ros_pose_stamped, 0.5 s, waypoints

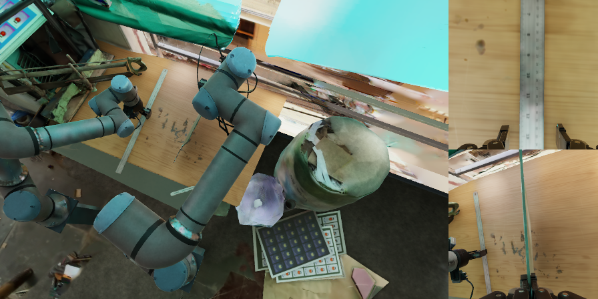R 618 -234 438, 4 36 -93, -10 -93 -37, 4. L 595 166 25, 0 0 -100, -7 100 0, 54. Camera 212 -455 1273, 28 11 -95, 38 -93 0
right_pose: {position: {x: 0.6178, y: -0.2343, z: 0.4381}, orientation: {x: -0.981, y: 0.053, z: -0.009, w: 0.186}}
right_gripper: {position: 0.0037}
left_pose: {position: {x: 0.5950, y: 0.1660, z: 0.0254}, orientation: {x: 0.037, y: -0.999, z: -0.001, w: 0.000}}
left_gripper: {position: 0.0543}

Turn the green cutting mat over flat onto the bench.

right_pose: {position: {x: 0.6158, y: -0.2603, z: 0.3866}, orientation: {x: -0.869, y: 0.046, z: -0.026, w: 0.492}}
right_gripper: {position: 0.0005}
left_pose: {position: {x: 0.5949, y: 0.1660, z: 0.0254}, orientation: {x: 0.037, y: -0.999, z: -0.001, w: 0.000}}
left_gripper: {position: 0.0541}
